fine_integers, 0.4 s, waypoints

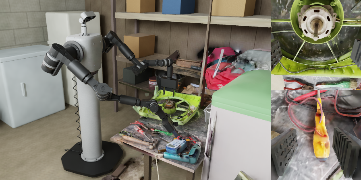R 785 -167 61, 56 18 -81, 30 -95 -1, 41. L 637 239 190, 1 1 -100, 98 -21 0, 80. Camera 1031 -1677 936, -32 88 -34, 94 34 0
78504,-16728,6099,-28608,-4355,-9363,4106,63676,23895,19012,-24446,-19664,-201,8000

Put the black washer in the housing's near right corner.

72230,-15889,5294,-28187,-10503,-5808,4000,63682,23908,19006,-24450,-19655,-203,8000
